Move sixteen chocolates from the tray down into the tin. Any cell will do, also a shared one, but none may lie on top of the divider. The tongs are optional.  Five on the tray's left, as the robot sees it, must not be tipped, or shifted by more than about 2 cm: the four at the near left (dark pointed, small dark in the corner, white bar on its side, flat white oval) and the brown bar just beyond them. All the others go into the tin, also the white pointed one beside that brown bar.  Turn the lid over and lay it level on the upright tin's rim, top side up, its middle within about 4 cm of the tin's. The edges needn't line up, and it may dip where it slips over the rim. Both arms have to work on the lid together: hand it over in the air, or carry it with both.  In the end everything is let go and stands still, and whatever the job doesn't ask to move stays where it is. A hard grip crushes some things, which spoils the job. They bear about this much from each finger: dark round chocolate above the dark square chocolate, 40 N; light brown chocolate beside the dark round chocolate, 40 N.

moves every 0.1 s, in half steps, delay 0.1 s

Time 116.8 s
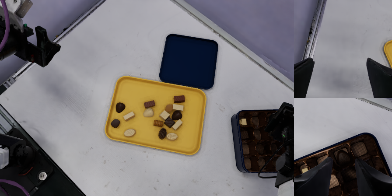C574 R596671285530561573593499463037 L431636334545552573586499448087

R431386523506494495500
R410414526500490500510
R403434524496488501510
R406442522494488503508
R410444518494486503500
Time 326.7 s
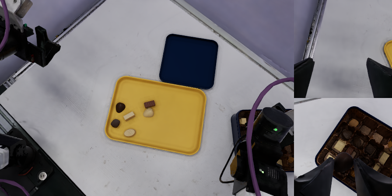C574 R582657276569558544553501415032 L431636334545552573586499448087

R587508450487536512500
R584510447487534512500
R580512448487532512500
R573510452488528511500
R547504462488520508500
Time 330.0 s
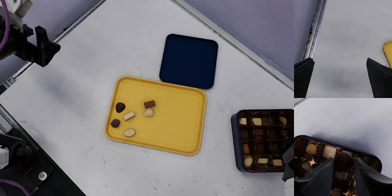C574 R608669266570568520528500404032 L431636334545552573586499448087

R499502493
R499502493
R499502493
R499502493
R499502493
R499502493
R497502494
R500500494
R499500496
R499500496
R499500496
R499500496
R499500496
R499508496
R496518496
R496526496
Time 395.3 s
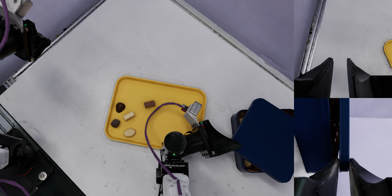C574 R562670266596504529504400501015 L431636334545552573585499448022

R499512499492500500490
R499512499493500501490
R499512499493500501490
R499512499492500500490
R499514499492500500490
R499512499493500501490
R499512499493500501490
R499512499493500501490
R499512499492500500490
R499512499493500501490
R499512499493500501490
R499512499493500501490
R499512499493500501490
R499512499493500501490
R499512499494500500490
R499510499
R500510500
R500508500
R500508500
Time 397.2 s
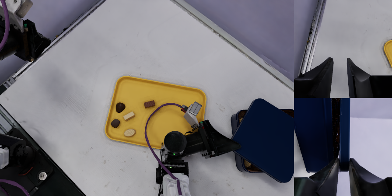C574 R562670266596505529504400502015 L431636334545552573585499448022

R500506500
R500506500497500500540
R500504500497500500540
R500504500497500500537
R499498501501500499505
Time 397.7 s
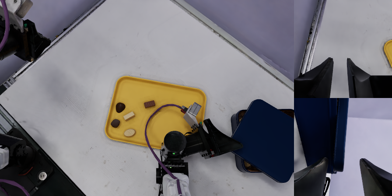C574 R562672265596505529504400505053 L431636334545552573585499448022

R499496501
R499494501
R499492501
R500490503
R490490507506498500500
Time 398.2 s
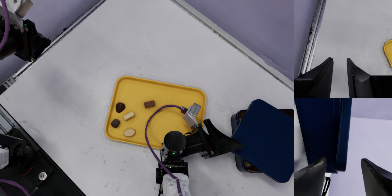C574 R562672265596506529504400506056 L431636334545552573585499448022

R478488512506494500500
R462488518506490500500
R452486522506488500500
R435482527507484499500
R429480530508482500500
R432472527511482500500
R438462524514484501500
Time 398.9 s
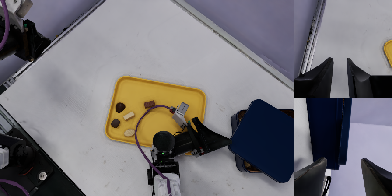C574 R553672268593506535504400507056 L431636334545552573585499448022

R447444522518486502500
R453424519524488502500
R461400517530490503500
R467378514535492506500
R473368509538494506500
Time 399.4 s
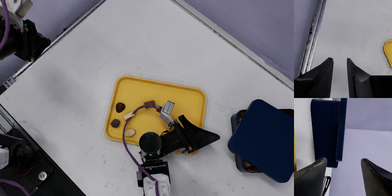C574 R546669271591505542504400503056 L431636334545552573585499448022

R477368505538494506500
R481400504531496504500
R484432504522496504500
R487454504515496502500
R488460505515496502500
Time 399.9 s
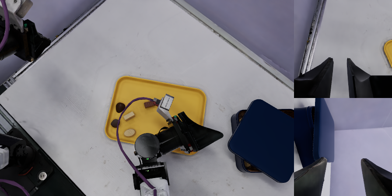C574 R544656271590501543505400492056 L431636334545552573585499448022

R488460505515496502500
R488460505515496502500
R488460505515496502500
R488460505515496502500
R488460505515496502500
R490464504513496502500
R496472504510498502500
R498488504
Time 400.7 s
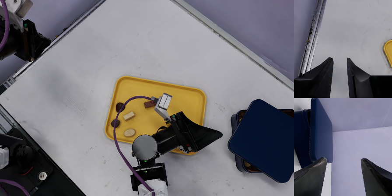C574 R542652272590500544506401487056 L431636334545552573585499448022

R501500504
R501502504
R501502504
R501502504
R501502504
R501502504
R501502504
R501502504
R501502504
R500504503
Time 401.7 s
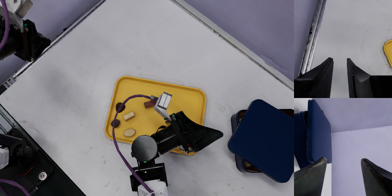C574 R542650272590499544507401485056 L431636334545552573585499448022

R501506501
R501506501
R501506501
R501506501
R501506501
